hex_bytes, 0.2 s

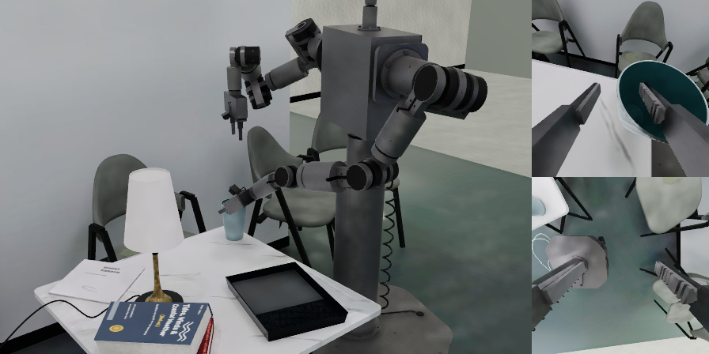R -108 635 2211, 3 100 0, -35 1 94, 78. L -128 785 1854, -62 57 54, 60 -9 79, 43. Camera 905, 0 34 94, 100 0 0

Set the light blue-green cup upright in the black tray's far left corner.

8008008008008008000178057E78878007FF7FF764
